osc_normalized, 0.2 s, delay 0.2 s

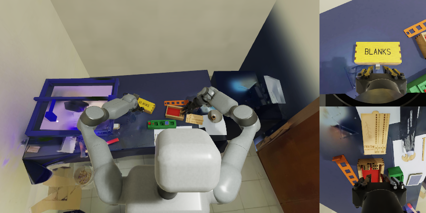R 598 -151 79, 6 50 -86, -98 18 4, 34. L 641 175 41, 34 -17 -93, -42 -91 1, 34. Camera -87 24 1347, 50 0 -86, -1 -100 -1

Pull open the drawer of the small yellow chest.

[0.000, 0.000, 0.000, 0.000, 0.000, 0.000, 0.27, -0.008, -0.005, -0.003, -0.002, 0.003, -0.003, 1.00]
